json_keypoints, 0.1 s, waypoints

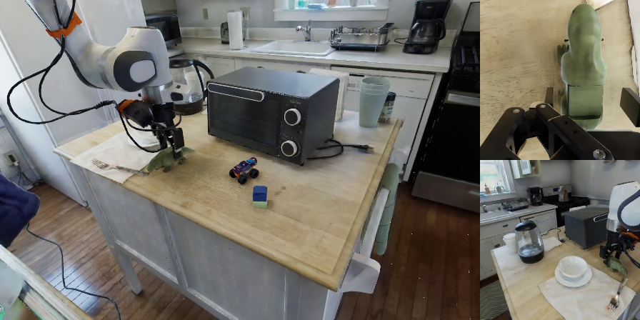R 510 6 38, 0 2 -100, 25 97 2, 71. Camera 26 -559 442, 71 46 -53, 51 -86 -6
{"arm": {"points": [510.6, 3.1, 158.0, 499.2, -38.3, 37.0, 521.7, 49.7, 38.9]}}

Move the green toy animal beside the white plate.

{"arm": {"points": [512.0, 0.3, 157.0, 502.1, -42.6, 37.1, 521.6, 42.8, 36.9]}}
